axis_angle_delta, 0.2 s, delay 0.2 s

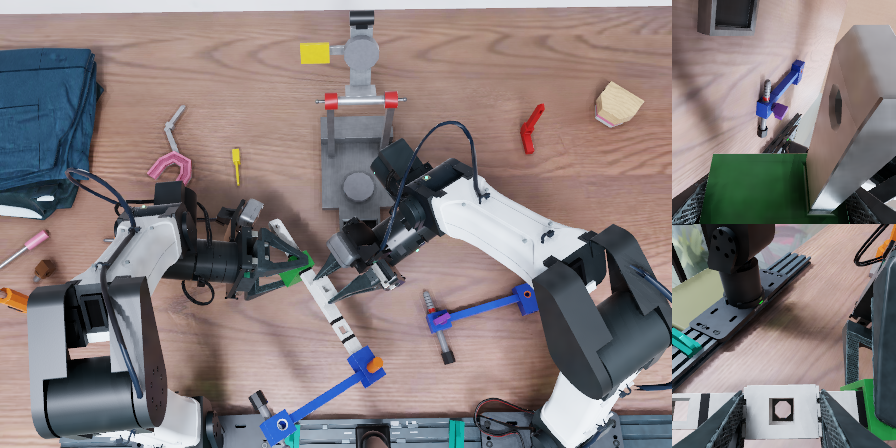R 198 65 139, -50 80 -32, 85 53 -1, 34. L 234 115 105, 0 -93 -38, 22 -37 90, 54. Camera 22 55 891, 33 0 -94, -1 -100 0

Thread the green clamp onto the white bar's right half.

right position: 0.4 -0.1 0.0; rotation: 0.36 -0.86 -0.36 0.8; gripper: 0.0
left position: 0.0 -0.7 0.9; rotation: -0.51 -0.67 -0.54 3.2; gripper: 4.3
